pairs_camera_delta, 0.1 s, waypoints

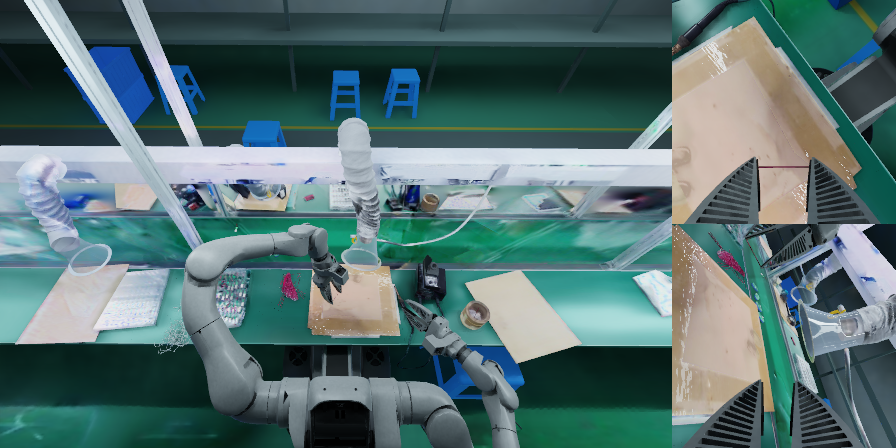R 278 319 1135, -57 -46 68, 25 -89 -39, 29. L -6 283 1153, 20 73 65, -57 63 -53, 50. Camera 1214, 0 -64 -77

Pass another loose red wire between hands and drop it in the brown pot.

R: position x=-25 y=-2 z=-2 rotation rx=+2.8 ry=-0.6 rz=-2.9 grip=+2 | L: position x=+1 y=-2 z=-2 rotation rx=+0.2 ry=+0.3 rz=+0.1 grip=-6
